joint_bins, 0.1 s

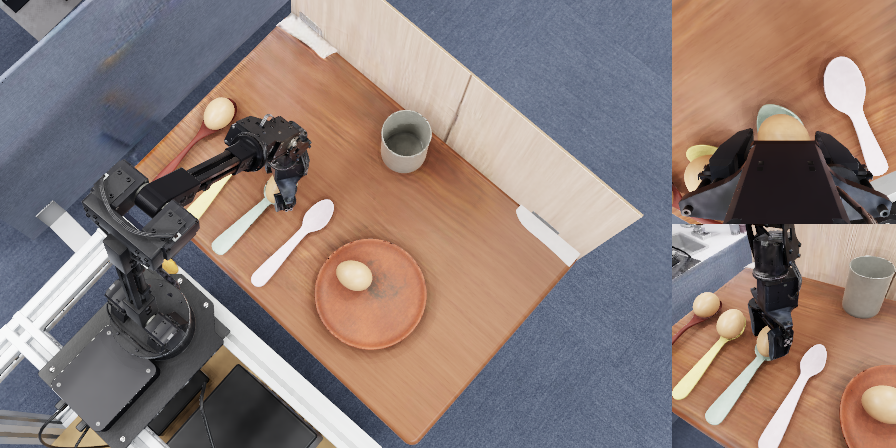R joints 3 11 34 0 52 35, 249 15 31, -16 1 -99, -52 -85 8, 49. Camera 51 -298 1210, 17 18 -97, 67 -74 -2

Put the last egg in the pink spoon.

128 128 128 128 127 128 255
